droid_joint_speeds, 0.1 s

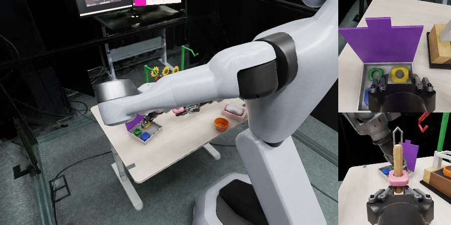R joints -36 58 -35 86 30 0 -27, 411 122 67, 26 90 -34, 96 -28 -1, 22. L joints -1 -35 73 -102 -123 -2 -58, 477 278 20, 44 15 -88, 32 -95 0, 57. Camera -252 611 825, 62 -41 -67, -56 -83 -1

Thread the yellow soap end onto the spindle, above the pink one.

[0.00, 0.00, 0.00, 0.00, 0.00, 0.00, 0.00, 1.00, 0.01, 0.00, 0.00, 0.00, 0.00, -0.01, 0.00, 0.45]
